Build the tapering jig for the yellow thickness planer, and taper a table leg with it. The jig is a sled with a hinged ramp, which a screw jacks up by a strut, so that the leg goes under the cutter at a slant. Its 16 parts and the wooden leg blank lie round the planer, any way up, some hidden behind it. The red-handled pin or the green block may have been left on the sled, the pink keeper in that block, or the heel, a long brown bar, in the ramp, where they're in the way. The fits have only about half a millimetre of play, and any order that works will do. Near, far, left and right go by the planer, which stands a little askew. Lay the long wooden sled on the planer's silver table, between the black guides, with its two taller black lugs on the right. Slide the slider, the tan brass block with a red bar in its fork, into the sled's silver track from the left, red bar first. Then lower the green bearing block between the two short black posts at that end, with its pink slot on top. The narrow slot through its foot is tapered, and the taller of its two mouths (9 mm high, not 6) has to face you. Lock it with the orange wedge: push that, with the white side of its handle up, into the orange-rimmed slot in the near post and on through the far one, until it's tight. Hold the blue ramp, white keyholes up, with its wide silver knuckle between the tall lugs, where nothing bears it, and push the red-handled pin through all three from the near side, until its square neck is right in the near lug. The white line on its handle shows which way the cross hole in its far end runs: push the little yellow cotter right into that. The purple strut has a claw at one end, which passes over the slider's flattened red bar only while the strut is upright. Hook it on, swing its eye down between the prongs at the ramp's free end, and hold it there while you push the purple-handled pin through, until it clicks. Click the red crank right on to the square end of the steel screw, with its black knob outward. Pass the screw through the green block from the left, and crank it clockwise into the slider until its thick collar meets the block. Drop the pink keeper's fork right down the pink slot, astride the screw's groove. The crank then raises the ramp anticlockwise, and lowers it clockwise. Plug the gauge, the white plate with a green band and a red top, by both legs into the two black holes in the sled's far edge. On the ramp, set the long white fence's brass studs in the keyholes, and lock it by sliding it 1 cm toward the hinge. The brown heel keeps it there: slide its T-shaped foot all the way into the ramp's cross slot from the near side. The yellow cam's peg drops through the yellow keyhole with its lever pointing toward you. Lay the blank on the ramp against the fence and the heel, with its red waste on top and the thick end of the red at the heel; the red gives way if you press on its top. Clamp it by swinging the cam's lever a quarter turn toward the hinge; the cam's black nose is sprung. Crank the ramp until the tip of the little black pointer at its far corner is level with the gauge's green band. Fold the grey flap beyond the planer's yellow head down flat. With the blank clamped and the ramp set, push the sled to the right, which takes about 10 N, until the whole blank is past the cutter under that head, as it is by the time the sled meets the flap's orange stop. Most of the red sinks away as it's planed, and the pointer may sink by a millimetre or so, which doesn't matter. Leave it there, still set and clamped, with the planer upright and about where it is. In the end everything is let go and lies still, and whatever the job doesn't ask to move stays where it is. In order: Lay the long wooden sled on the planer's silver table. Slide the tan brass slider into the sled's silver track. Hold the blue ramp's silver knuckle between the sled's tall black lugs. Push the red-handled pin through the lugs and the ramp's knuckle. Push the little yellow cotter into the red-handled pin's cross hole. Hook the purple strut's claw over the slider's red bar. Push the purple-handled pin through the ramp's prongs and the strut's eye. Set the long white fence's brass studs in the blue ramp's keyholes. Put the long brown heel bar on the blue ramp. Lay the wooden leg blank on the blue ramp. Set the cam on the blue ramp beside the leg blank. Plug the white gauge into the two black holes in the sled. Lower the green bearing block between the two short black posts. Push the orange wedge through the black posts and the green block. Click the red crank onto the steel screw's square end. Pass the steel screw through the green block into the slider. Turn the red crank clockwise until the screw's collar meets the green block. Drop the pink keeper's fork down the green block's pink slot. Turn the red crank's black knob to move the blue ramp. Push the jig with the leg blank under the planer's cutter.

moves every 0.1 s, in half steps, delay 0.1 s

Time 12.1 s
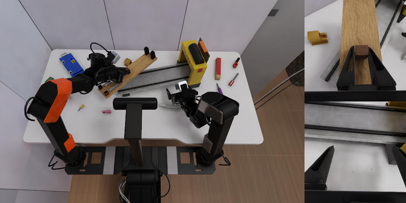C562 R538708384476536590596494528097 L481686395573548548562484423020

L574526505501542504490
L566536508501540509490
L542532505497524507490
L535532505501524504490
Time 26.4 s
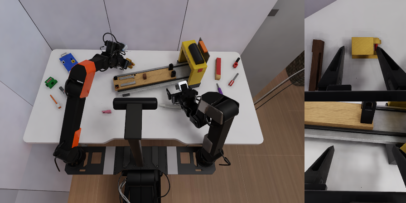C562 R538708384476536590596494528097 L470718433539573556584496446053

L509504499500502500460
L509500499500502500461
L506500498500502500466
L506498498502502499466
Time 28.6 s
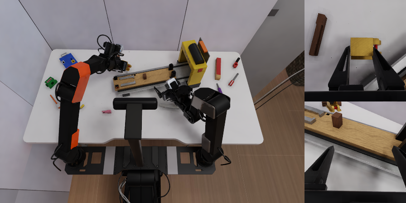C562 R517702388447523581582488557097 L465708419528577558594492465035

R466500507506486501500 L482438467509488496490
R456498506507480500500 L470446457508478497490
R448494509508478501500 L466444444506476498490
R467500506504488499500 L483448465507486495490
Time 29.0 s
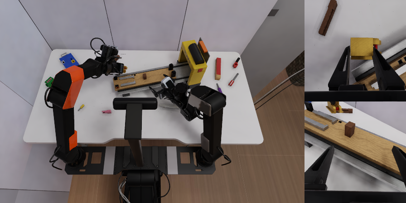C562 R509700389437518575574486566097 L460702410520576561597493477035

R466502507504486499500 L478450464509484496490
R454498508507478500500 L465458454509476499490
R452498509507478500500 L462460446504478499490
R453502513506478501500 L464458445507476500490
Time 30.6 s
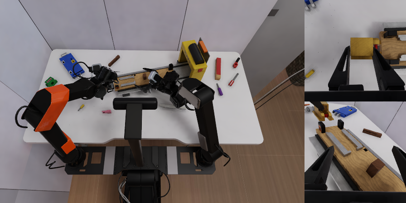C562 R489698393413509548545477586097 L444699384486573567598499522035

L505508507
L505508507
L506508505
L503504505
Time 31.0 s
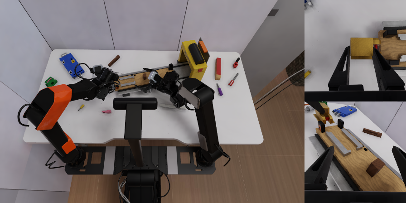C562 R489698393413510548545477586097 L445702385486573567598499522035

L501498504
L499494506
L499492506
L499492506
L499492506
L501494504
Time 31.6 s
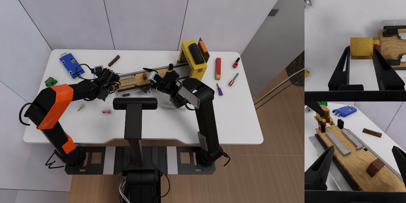C562 R489698393413509548545477586097 L445702385486573567598499522035

L500494503
L500496503
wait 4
L502496499500498497490
L502492499501496494490
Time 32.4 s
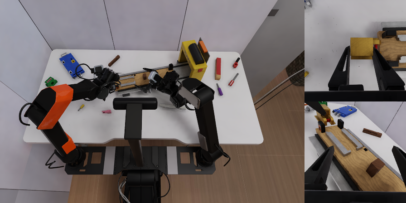C562 R489698393413509548545477586097 L446701385486572568597498523035

L507496500
L513500501
L518504502
L520508501
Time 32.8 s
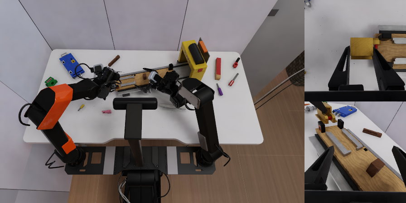C562 R489698393413509548545477586097 L447700386486572568597495525035

L520510501
L526510502
L521508502
L524508500
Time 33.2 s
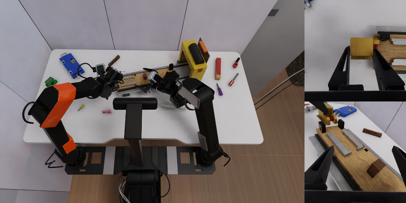C562 R489698393413509548545477586097 L448700387483571568596497526035

L527508501
L527508501
L527512501
L526514502
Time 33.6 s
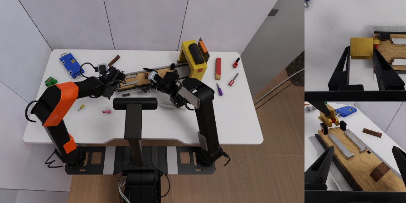C562 R489698393413509548545477586097 L450700387483571568596497527035

L524512500
L519510499
L518508497
L516506499
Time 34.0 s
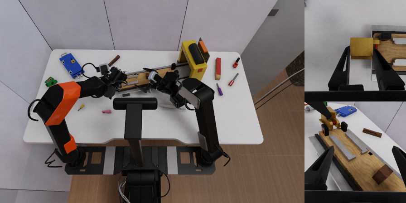C562 R489698393413509548545477586097 L451701387483571568596498527035

L516506499
L516506499
L513504498
L509502499
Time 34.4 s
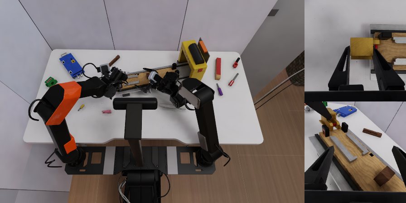C562 R489698393413509548545477586097 L453702387484572568597497525035

L504500499
L496500501
L486502500499496506490
L487502499
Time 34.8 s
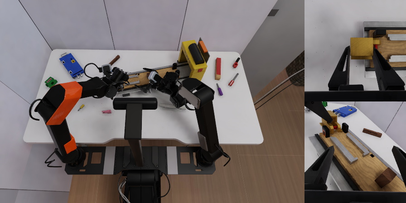C562 R489698393413509548545477586097 L455702387487572568597495523035

L493502500
L496500501
L496500501
hold
hold
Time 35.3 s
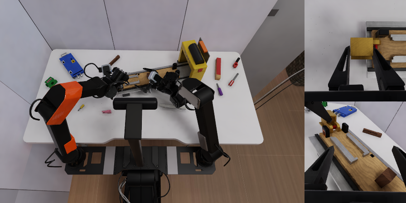C562 R489698393413509548545477586097 L454702387486572567597497524035

hold
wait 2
L508500501
L514500502
L519500503
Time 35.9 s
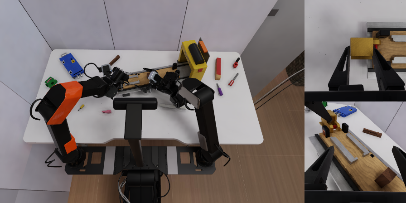C562 R489698393413509548545477586097 L454702387485573567597497525035

L521498505
L522498504
L517500503
L513502501
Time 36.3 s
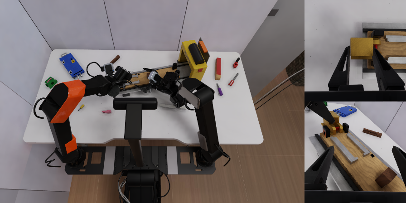C562 R489698393413509548545477586097 L457702388485573567597497525035

L509502499
L509500499
L509502499
L507502500
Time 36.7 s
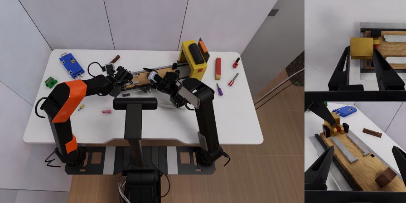C562 R489698393413509548545477586097 L458702388485572567597497525035

L507502500
L506502498
L506500498
L506500498
L504502499
L504502499
hold
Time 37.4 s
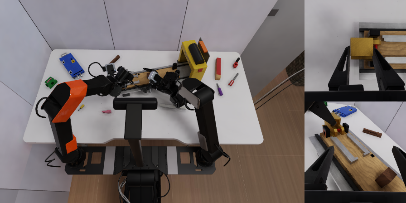C562 R489698393413509548545477586097 L458702388485572568597497525035

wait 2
L499500498
L497498500498504501490
L500500500
L500500500501500502490
L500500500
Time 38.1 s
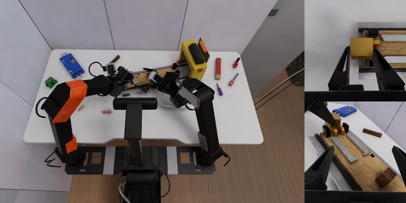C562 R489698393413509548545477586097 L459702388485572568597498523035

L503502500
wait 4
L496500501
L491498501
L494500499
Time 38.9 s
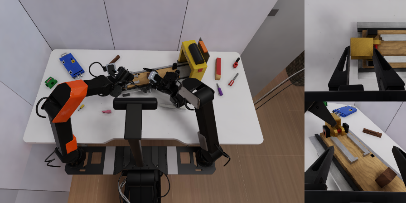C562 R489698393413509548545477586097 L459702388486572568597497523035

L499502498
L502502499
L500504500
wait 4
L503502500
L506502501
L506504501
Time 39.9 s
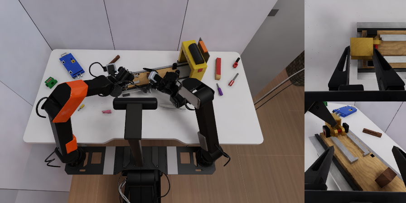C562 R489698393413509548545477586097 L459702388486572568597497524035

L508504501
L511504502
L516504501
L518504505500500497490
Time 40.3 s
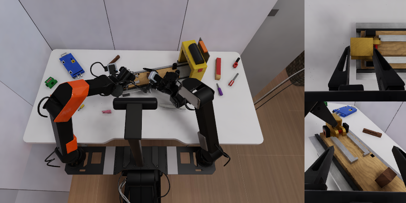C562 R489698393413509548545477586097 L460702389484571568597499524035

L521504505
L512502504
L507502503
hold
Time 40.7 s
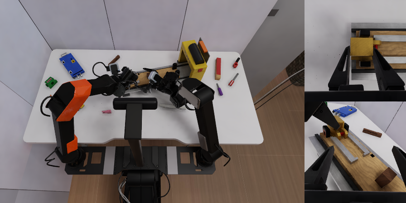C562 R489698393413509548545477586097 L462702389485571569597497524035

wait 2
L503502500499500498515
L503502500499500498515
L500502500500500500512
L493502497
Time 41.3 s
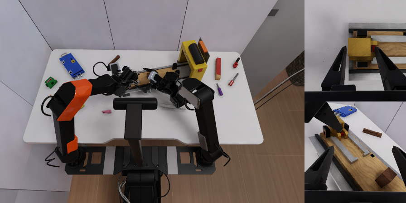C562 R489698393413509548545477586097 L463702390486571569597496524048

L495500496
L496498498
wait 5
R517498503491514501500 L501486484
R535496505482528503500 L504470468
R536492502480532502460 L495464465495514503500
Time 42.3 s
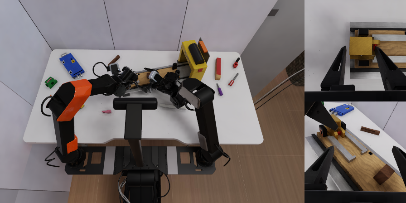C562 R492700395418513556554483583097 L463701387485572567597498525048

R530484501481532501460 L482462471493526505500
R519480499483532500460 L469472483492530506460
R513478498484532499471 L463482489492532506460
R508480494484530499483 L466494497490532502472
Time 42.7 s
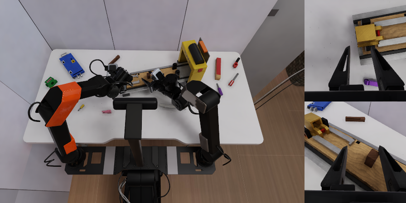C562 R498699396435523572573494568040 L459698382495576564600506501014

R505480494484530499494 L468500500487532502491
R505482494485532496500 L473506504488532501500
R504484492485532496500 L477510506488530501500
R505490489486532498500 L480516507487532499505
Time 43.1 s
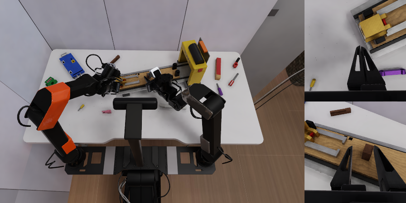C562 R500698396455535582587498549035 L455700381509583555596507475001

R505496489488532496500 L482520510486532498505
R505510489487534495500 L481522511487532495500
R506520491485534496500 L483522514488532494500
R501514494491518497500 L483522514492532491500
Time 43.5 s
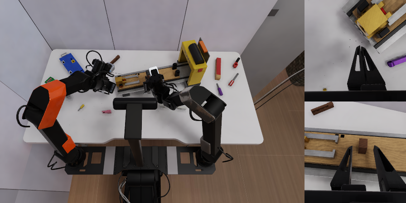C562 R503699395478544587597500524035 L454703382525587543586500449001

R498510497 L484522516490532490500
L483518517494530487505
L482518520495530486500
L481516518497532485500
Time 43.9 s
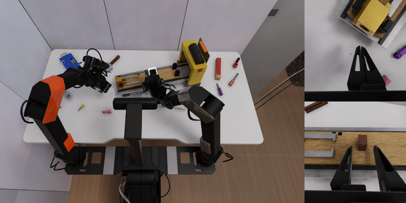C562 R503700394480545587597500523035 L452706384543585531569491428001

L481514518499530484500
L478512518504530485500
L479510515507528485500
L484508511501514492500
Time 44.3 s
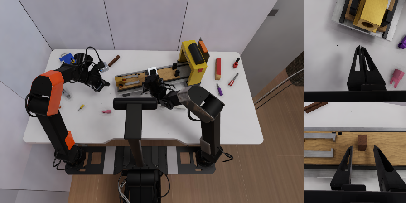C562 R503700394480545587597499523035 L450706386559578521548488413001

L484506509504516492500
L486500505512528489500
L482500503516530491500
L484500499517530496500
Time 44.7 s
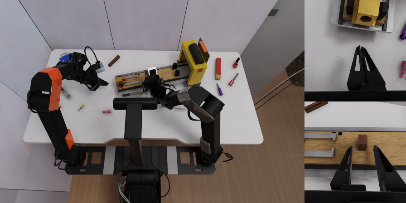C562 R503700394480545587597499523035 L447706386566573516530493405001

L490502500509516499500
L495502503
L498502504
hold
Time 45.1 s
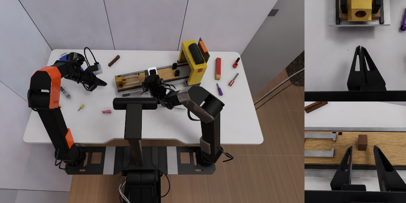C562 R503700394480545587597499523035 L446706386568572514523497403001

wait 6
R498506511
R497510519
R496512522
R499508516
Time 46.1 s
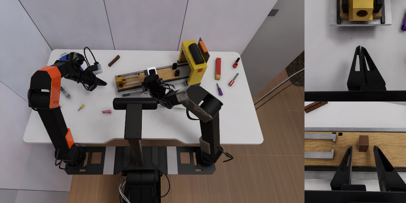C562 R502702396480545587597499523035 L446706386568572514523497403001

R498506514
R496506515
R497506517
R497508517
